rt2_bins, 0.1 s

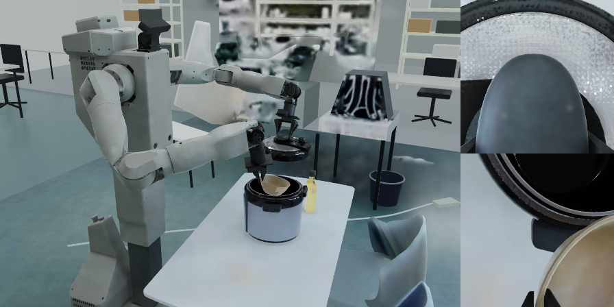R 623 -95 306, 3 26 -96, 91 40 14, 7. L 578 360 346, -5 -41 -91, -100 5 3, 57. Base. Camera 1127 -1584 984, -37 86 -34, 92 39 0

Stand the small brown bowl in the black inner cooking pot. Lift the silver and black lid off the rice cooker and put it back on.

0 127 150 126 128 130 133 255 126 138 128 129 128 131 131 128 128 128
